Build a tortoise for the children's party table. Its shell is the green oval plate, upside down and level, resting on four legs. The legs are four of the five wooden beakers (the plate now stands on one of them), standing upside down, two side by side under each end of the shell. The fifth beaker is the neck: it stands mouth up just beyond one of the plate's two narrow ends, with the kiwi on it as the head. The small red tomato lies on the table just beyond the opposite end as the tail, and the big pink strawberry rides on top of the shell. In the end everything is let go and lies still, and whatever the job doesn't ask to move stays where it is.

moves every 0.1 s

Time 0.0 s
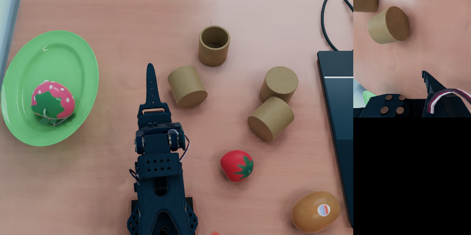C563 R490652325493582557508558419114

R496496500500492496500
R491490502503483492500
R485484503504472487494
R481481504504465484494
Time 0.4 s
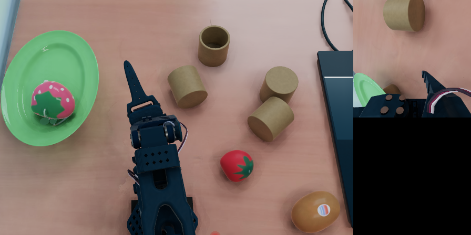C563 R486647325487582555540555427111

R478480505505461483491
R477480505506459482495
R474481506507458482492
R472482507508456482494
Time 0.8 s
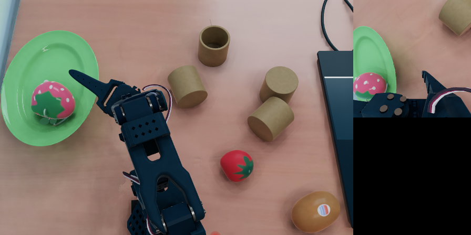C563 R476640327478585548588539472102

R470485506509456483491
R469487505510456484494
R465490503511453483491
R461491503513449483494
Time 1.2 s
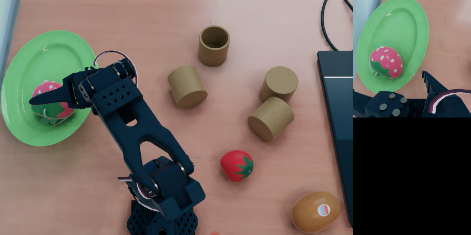C563 R463636328470587540590512542092

R470494502510463488494
R481497500507478494500
R491498500504490498500
R497497501
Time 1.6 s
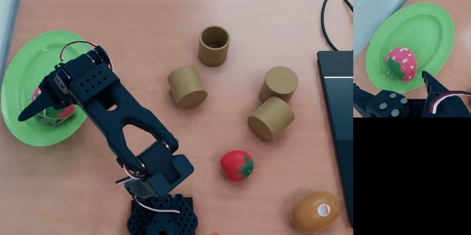C563 R456635328467587536575501566089

R498497501
R498498501
R498499501
R499498501
R499498501
R499498501
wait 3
R499503501
R498507503
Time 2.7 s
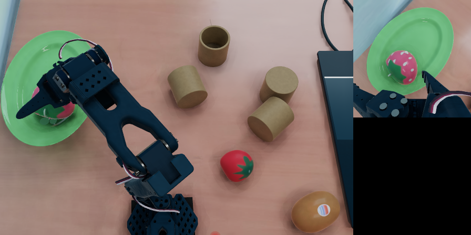C563 R455635329465585538575501566089

R495514503
R494522503499499499500
R494522501499498498495
R494519498498497498495
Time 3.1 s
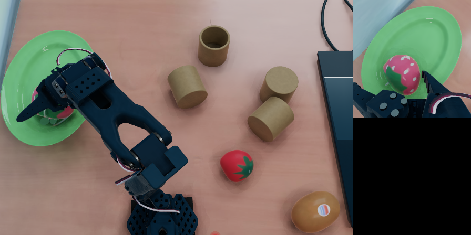C563 R452641331464585538573501568086

R495512497498498499494
R497508497498498499500
R499505498499499499460
R501504497498500499460
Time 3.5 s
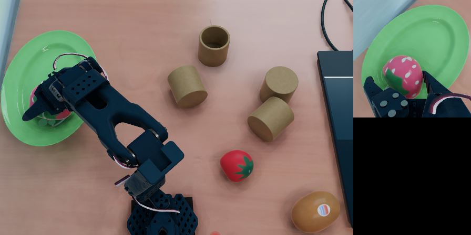C563 R451643331463585538572501570062

R501503498498500499460
R502503499499500499475
R502504499499501499479
R502504499498500499479
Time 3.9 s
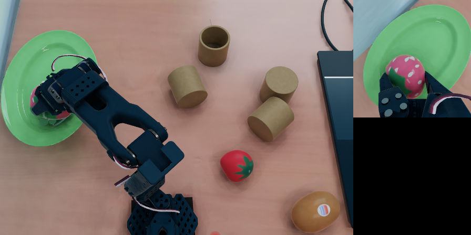C563 R450643330462585537571501571049

R502503499498500498479
R501491500499500500490
R499479501
R499474501
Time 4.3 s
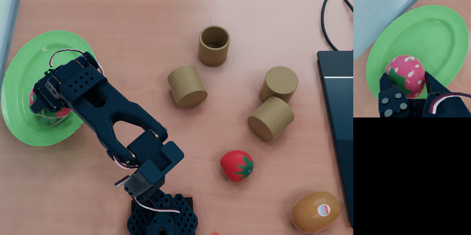C563 R451640330464586535571501571049

R500472501502500502490
R500483500
R499493501
R500497501
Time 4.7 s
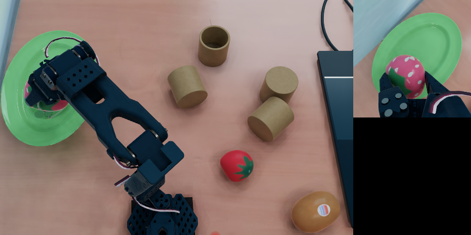C563 R451635330464586536571501571049

R500496501
R499496501
R499496501
R500498500
hold
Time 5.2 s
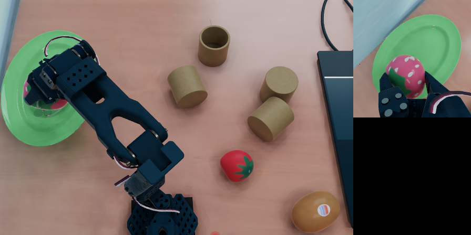C563 R451635330463586536571501571049

hold
R504499508500504500490
R509497516499508500490
R518493530499515500490
R526491540500520500490
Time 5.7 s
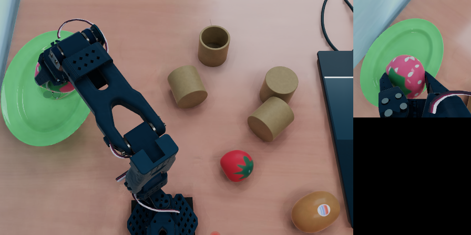C563 R456632339470586541581501558049

R536492544500523500490
R543495544500525500490
R545502540501524500490
R545508535501522501490
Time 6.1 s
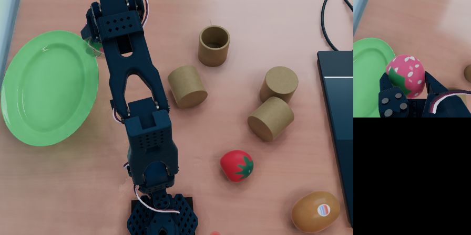C563 R474632356486587548596501527049

R535526525500516500490
R524541517500510500490
R514551503498506500490
R508551497499503500490
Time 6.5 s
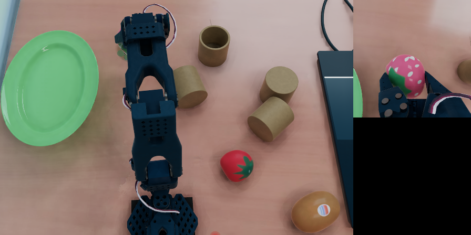C563 R484649362493586551599501513049

R502539495
R502527497
R501514499
R501507499
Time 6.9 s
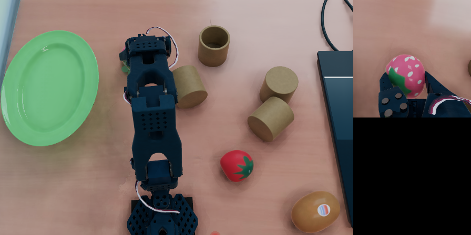C563 R484658361493586550599501512049

R504504500500502500535
R508502500500503500535
R506502499499502500528
R502502499499501500509
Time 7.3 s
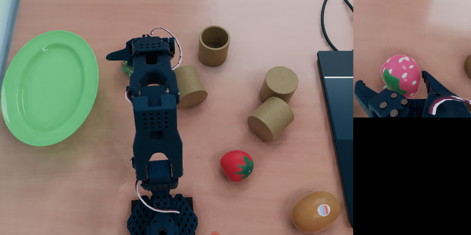C563 R486658361494586551600501510082

hold
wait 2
R501496498
R502491495
R510480489500504500500
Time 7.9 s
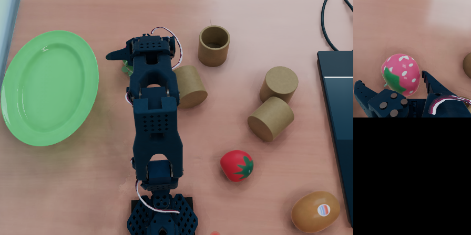C563 R487656360495586550600501509083

R518470485501507500500
R537470474501516500500
R553472464501524500500
R556481453501530500500
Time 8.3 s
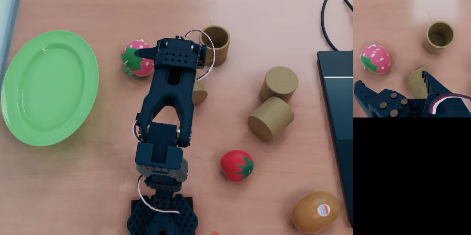C563 R504644347509586551598501482083

R552487447502532499500
R542496441501533500494
R532502441502533499494
R522510444502533499493
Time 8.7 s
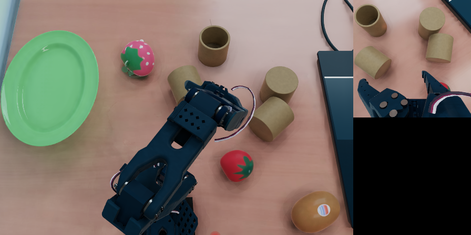C563 R521642323533585542578500437078

R515514446501533498500
R509517453501531499495
R506519460501529498500
R504515474500520499500
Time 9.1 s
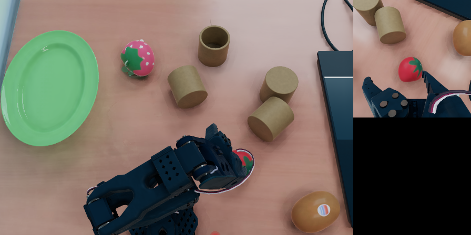C563 R525649304550583524544500410073

R503510485500512499500
R501505493500506500500
R500502498
hold
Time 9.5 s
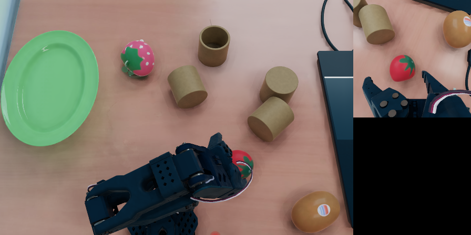C563 R525651301552583520536500407073

hold
R503505503500499501500
R506510505499498502500
R506520507498496504500
R505528509498495505500
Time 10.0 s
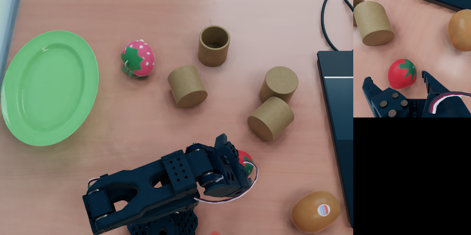C563 R528656303549585520538500408073

R501522507498495505493
R497512505499496503493
R499505503500497500460
R499502501500499501460
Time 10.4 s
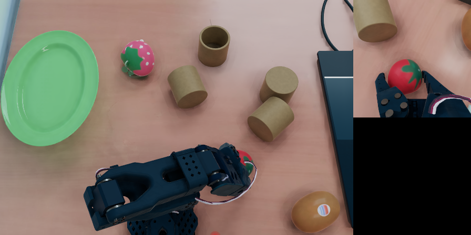C563 R528661305546586521542500409049

R499501501500500501469
R499501500500499501484
R499501500500500500484
R499501500500499500484
R501490500
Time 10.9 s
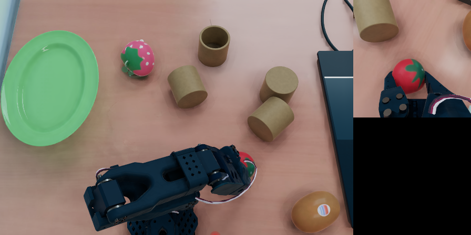C563 R528661305545587521543500410042

R501480501
R502474502
R501473501502500497490
R501484500
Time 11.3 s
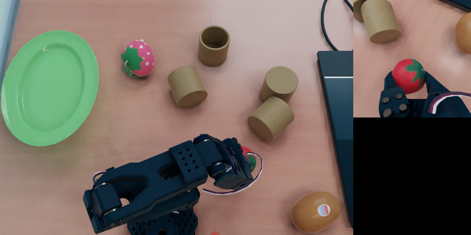C563 R527653305543588520543500410042

R502493501501500497490
R502496501
R502496501
R501496501
R501497501
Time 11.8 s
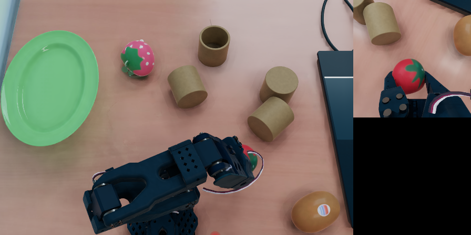C563 R527652305544587521543500410042

R501498500
R501498500
hold
hold
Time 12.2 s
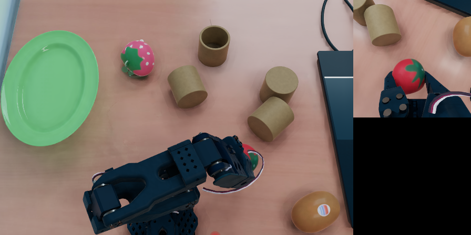C563 R528652305545587521543500410042

hold
hold
R505494505501498498490
R509488511502496496490
R518479526503491494490
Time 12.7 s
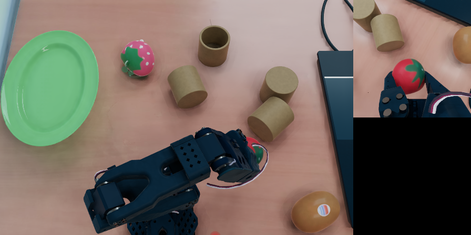C563 R531648309548584525547500412042

R527471538505487492490
R530473550506486491490
R530477558507485490490
R526486564508485491490
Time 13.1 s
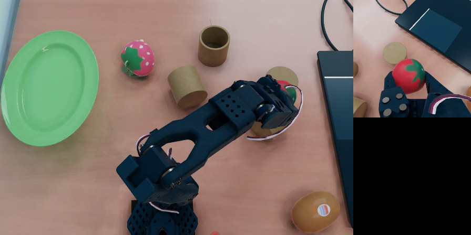C563 R544637330552574543564500423042

R522494569508485491490
R512506571508485492490
R505512572509485492490
R494522569509485493490
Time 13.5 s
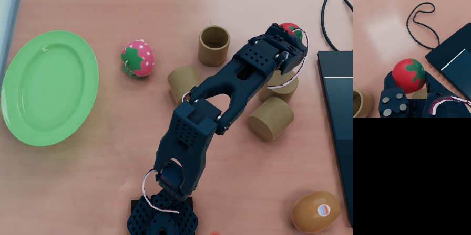C563 R549639360549560563579500439042

R486528566511485493490
R480535552509487495490
R478536540508489495490
R485533522504494498490
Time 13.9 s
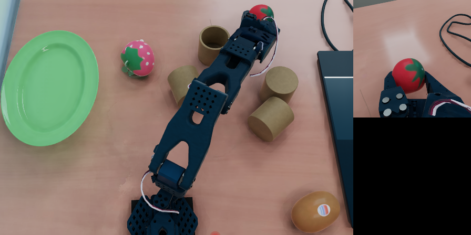C563 R541654380540549577589500454042

R493527508502497499490
R498516503
R500508501
R504504498500501500527
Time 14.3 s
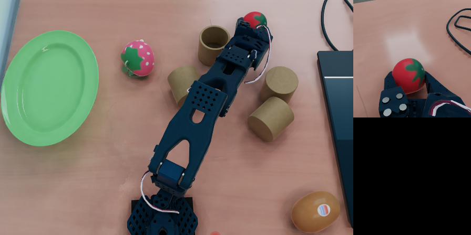C563 R541659382540547579589500455044

R508504495499503500527
R505502497500502500520
R503502498500501500505
R501504498
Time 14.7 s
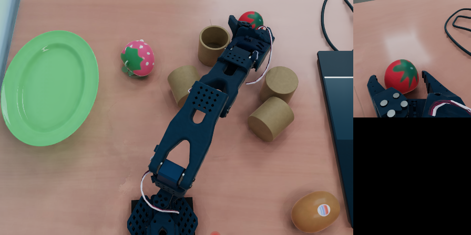C563 R542659381541547579589500454067

R501503499
R501503499
R500504498
R500503499
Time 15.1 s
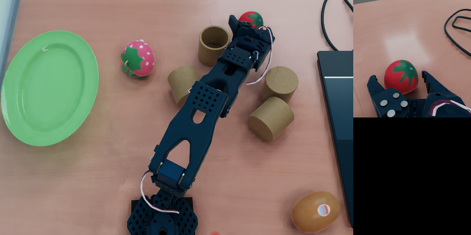C563 R542659381541546579589500454067

R501502499
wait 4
R499496498
R498491495
R499476486499501500500
